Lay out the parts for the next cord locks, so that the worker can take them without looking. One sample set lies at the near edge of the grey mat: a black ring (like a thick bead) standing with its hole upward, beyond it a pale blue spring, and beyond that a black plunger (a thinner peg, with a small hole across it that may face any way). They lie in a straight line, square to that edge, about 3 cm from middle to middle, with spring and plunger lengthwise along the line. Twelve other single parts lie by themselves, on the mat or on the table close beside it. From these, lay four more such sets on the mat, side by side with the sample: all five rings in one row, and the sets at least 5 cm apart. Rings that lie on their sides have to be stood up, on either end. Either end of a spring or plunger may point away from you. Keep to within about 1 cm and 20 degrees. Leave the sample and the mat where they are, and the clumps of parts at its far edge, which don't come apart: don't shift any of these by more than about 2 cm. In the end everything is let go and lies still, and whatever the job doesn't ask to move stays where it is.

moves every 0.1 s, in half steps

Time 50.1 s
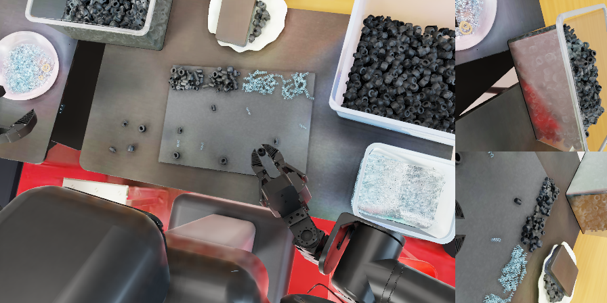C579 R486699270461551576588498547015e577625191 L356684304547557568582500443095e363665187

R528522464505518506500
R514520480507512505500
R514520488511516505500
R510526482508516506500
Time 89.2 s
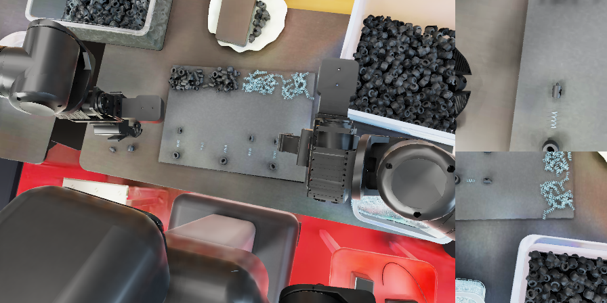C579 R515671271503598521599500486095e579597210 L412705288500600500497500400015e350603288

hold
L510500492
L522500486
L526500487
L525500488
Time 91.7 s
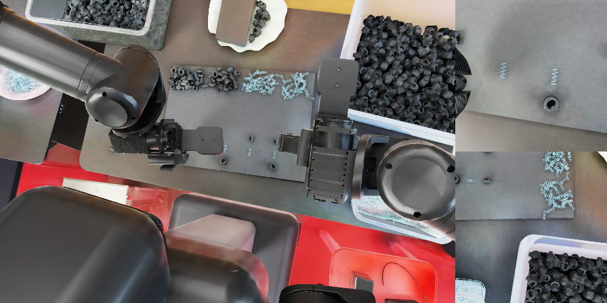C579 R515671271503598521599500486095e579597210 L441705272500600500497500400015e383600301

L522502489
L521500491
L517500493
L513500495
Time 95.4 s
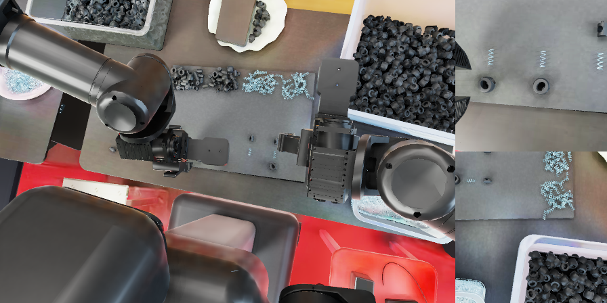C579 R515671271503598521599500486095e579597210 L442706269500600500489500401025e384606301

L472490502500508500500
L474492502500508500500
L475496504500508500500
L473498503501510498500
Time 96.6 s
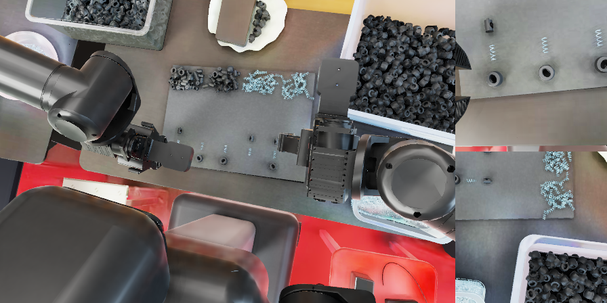C579 R515671271503598521599500486095e579597210 L426704271500600500473500404025e368604297

L468498504502510501500
L469500503500510500500
L470500501500508500500e470482486
L471500499500508500500e473474486
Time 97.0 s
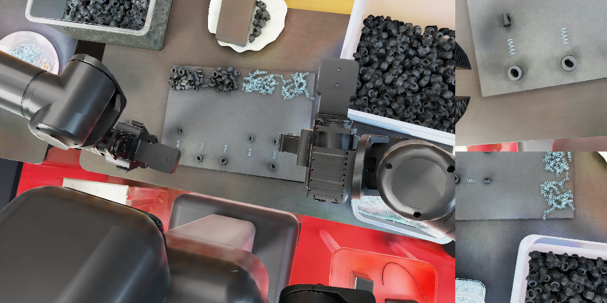C579 R515671271503598521599500486095e579597210 L421704272500600500468500405025e362603295

L468498504500510500500
L476498503500506500500
L476500500502506501500
L473500503502508501500e474478484
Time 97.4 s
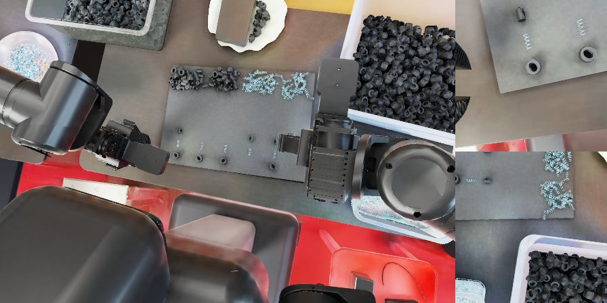C579 R515671271503598521599500486095e579597210 L416704273500600500463500407025e357601292

L468500500500508500500e469470478
L468498504500508500500
L467500501500508500500
L469500503500508500500
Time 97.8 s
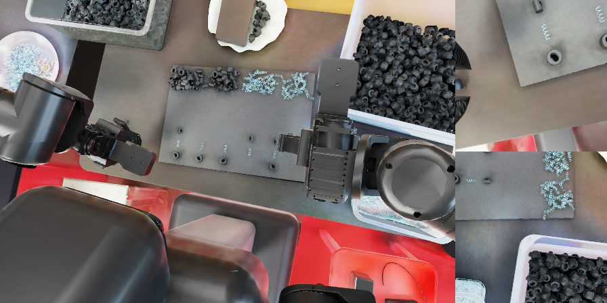C579 R515671271503598521599500486095e579597210 L409704274500600500457500410025e349596287

L467500499500508500500
L476498500502506501500
L475500497500506500500e485472482
L476500503500508500500e485466477
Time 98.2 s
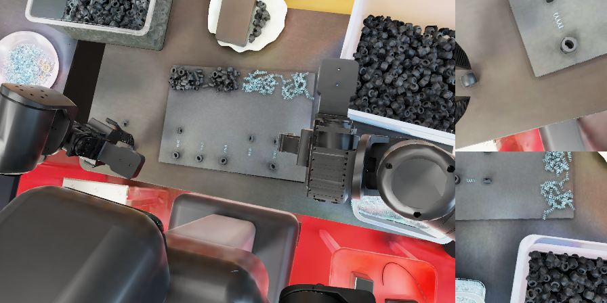C579 R515671271503598521599500486095e579597210 L404704274500600500452500412025e344592282

L469500503500506503500
L476500503500506500500
L478500499500506500500
L478500499
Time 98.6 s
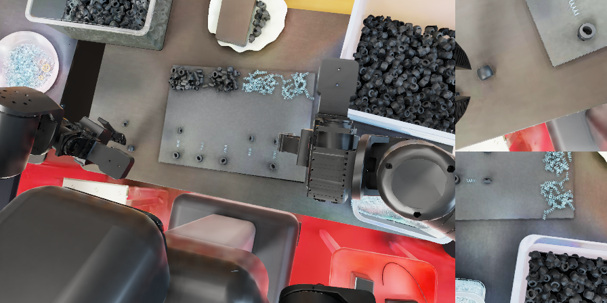C579 R515671271503598521599500486095e579597210 L400704275500600500448500414025e341587278

L483500500500504500500
L484500501e498474486
L484500501500504500500e501474488
L485500504
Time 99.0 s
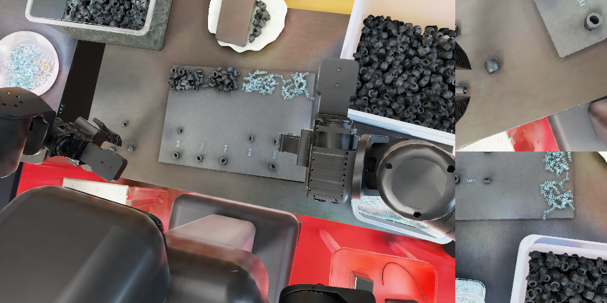C579 R515671271503598521599500486095e579597210 L397704275500600500446500416025e340583275

L485500504502502501500
L488500504
L492500501500504500500
L493502503
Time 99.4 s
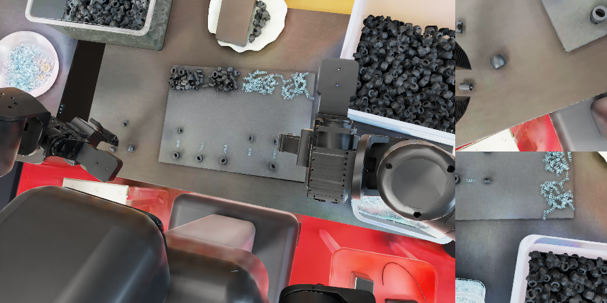C579 R515671271503598521599500486095e579597210 L395704275500600500444500417025e340581273

L489502505
L490504503502502501500
L490504503e514484505
L493504503500504500500e515480506
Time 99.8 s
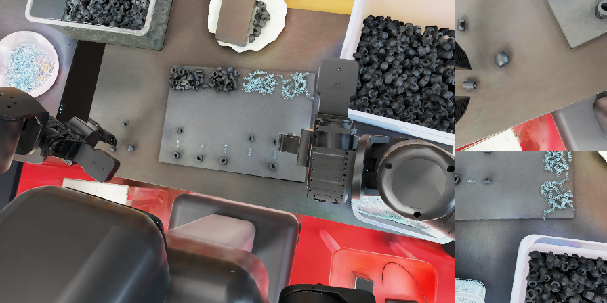C579 R515671271503598521599500486095e579597210 L394705275500600500443500418025e341578273

L490504503
L489504505502502501500
L490504503502504501500
L492504504
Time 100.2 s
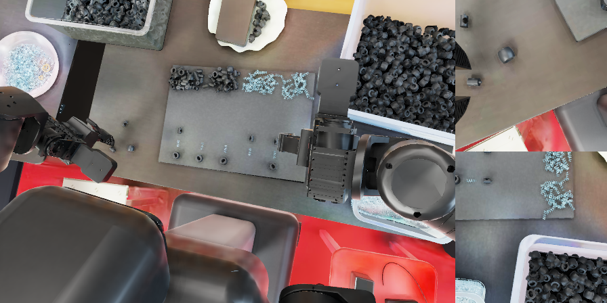C579 R515671271503598521599500486095e579597210 L392705275499600500441500419025e342576273

L495502504
Le511492505
hold
hold
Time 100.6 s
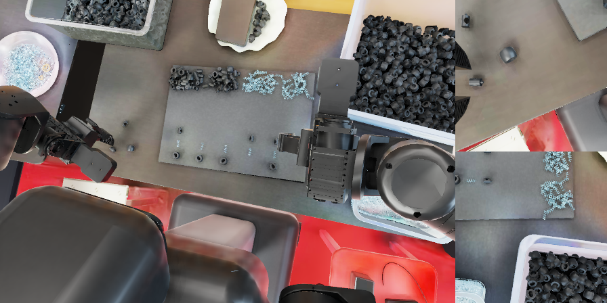C579 R515671271503598521599500486095e579597210 L392706276499600500441500419025e343576274

hold
L501512498
L504524498
L505528496
L507520497
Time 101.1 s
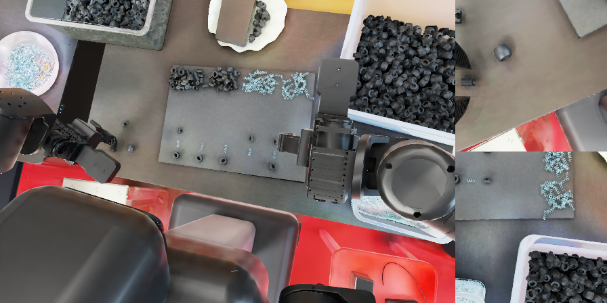C579 R515671271503598521599500486095e579597210 L392710275499600500441500419025e344580277

L504518498
L503518500
L502512501
L502508501e509502509
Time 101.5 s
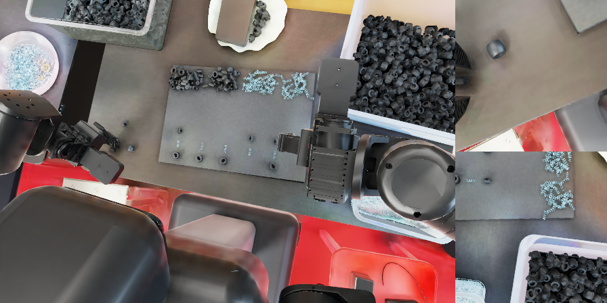C579 R515671271503598521599500486095e579597210 L392712275499600500441500419025e345582279

L503506502
L500504500500502500494
L502500501500502500494
L500500503500500500488
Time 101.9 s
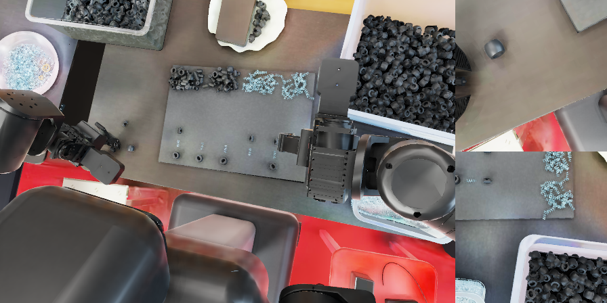C579 R515671271503598521599500486095e579597210 L392713275499600500440500420022e346582280

L500500503500500500488
L502500501500500500490
L500498500500500500492
L500500500500500500494
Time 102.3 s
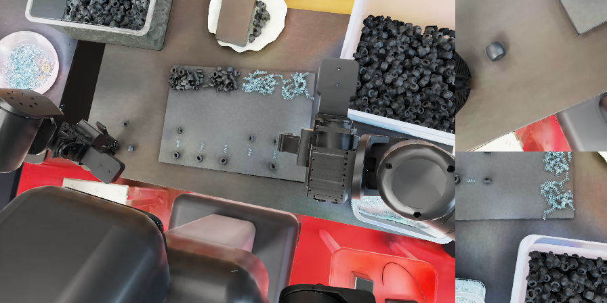C579 R515671271503598521599500486095e579597210 L392713275500600500440500420008e346582280

L501500498500500500495
L501500498500500500495
L501500498500500500495
L501500498500500500504
L501488498
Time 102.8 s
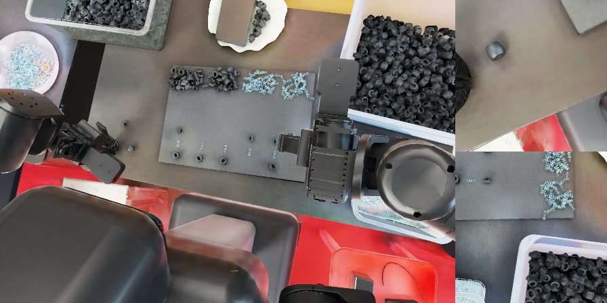C579 R515671271503598521599500486095e579597210 L392713275499600500440500420008e346582280

L500476500
L499472502
L499472502
L500470500
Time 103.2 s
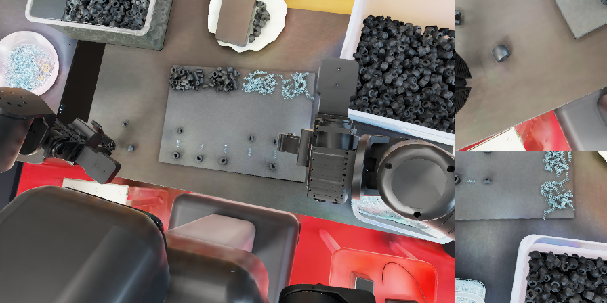C579 R515671271503598521599500486095e579597210 L392708275500600500441500420008e345578277

L499472502
L500484503
L499494502
hold
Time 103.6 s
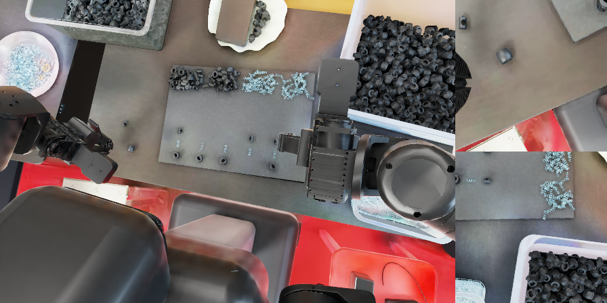C579 R515671271503598521599500486095e579597210 L393705275500600500441500420008e344575275

hold
hold
L510500502500506500500
L522500503500512500500
L530500506500516500500
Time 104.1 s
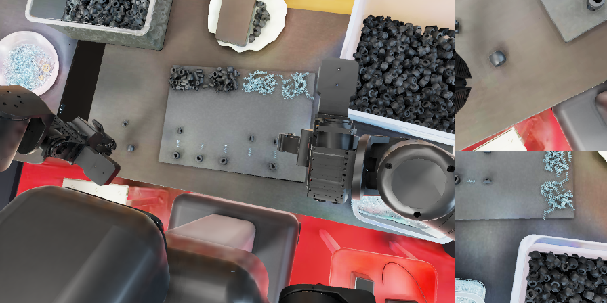C579 R515671271503598521599500486095e579597210 L395705275499600500436499423008e346575276

L531500507500516500500
L521500508501510498500
L520500507501510498500
L524502507502512501500
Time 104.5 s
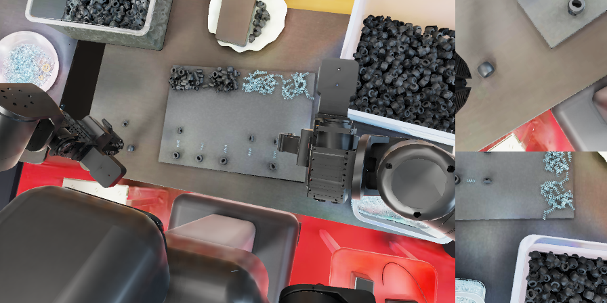C579 R515671271503598521599500486095e579597210 L400705276500600500430500429008e350575280

L531502507502514501500
L531500505500514500500
L530500506500514500500
L521500508500512500500
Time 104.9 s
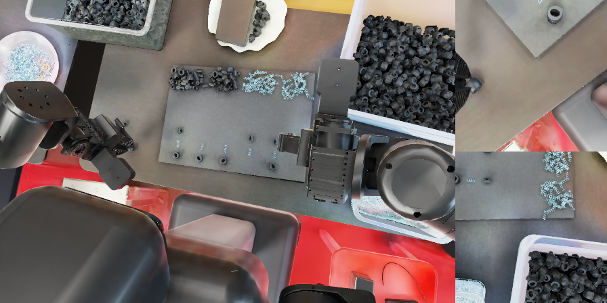C579 R515671271503598521599500486095e579597210 L406705276499600500423499436008e356576284

L521500508500512500500
L526500508501512498500
L531502507501514498500
L531502507500514500500
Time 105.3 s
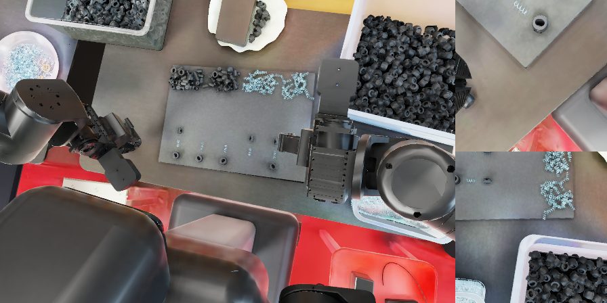C579 R515671271503598521599500486095e579597210 L411705277500600500418499443008e361575287

L531500507500516500500
L524500507503512500500
L523500506503510500500
L527500507500512500500
